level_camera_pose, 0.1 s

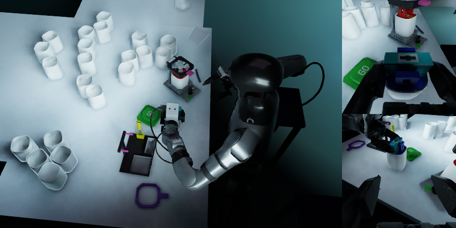R 165 953 766, -87 38 -32, -34 1 94, 79. L 16 988 691, 8 35 93, 100 -1 -8, 63. Camera 1090, 0 83 56, 100 0 0
R541738442413538468466501594079 L504747423508535593600499492063

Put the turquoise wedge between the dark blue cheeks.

R541738442413538468466501594080 L504747423508535593600499492076
